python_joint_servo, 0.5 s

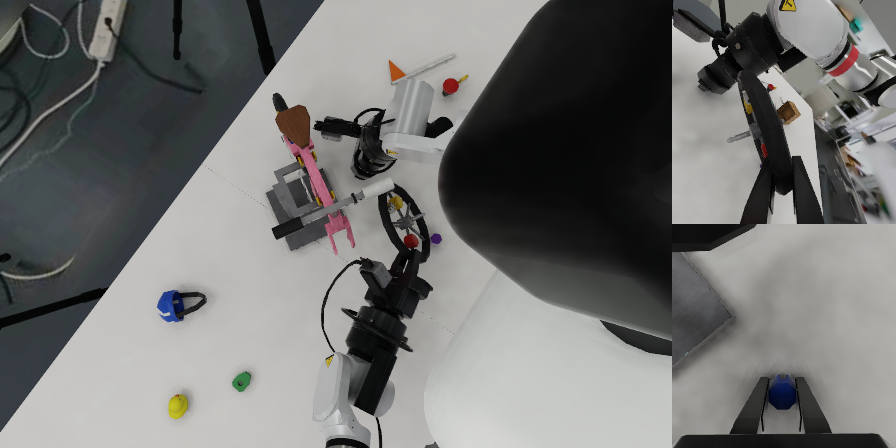R joints -16 -14 15 -86 168 -62 89, 313 -168 14, 25 10 -96, 35 -94 0, 26. L joints -13 40 -62 -91 -20 -31 18, 113 -25 133, 22 -97 -9, -66 -22 72, 16. Camera 187 109 928, 9 -13 -99, -82 -57 0
right.servo_j([-0.279, -0.237, 0.264, -1.500, 2.928, -1.091, 1.560])
right.gripper.move(0.026)
left.servo_j([-0.229, 0.701, -1.079, -1.582, -0.343, -0.538, 0.319])
left.gripper.move(0.016)

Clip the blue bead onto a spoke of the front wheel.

right.servo_j([-0.260, -0.252, 0.261, -1.570, 2.920, -1.139, 1.566])
right.gripper.move(0.000)
left.gripper.move(0.000)
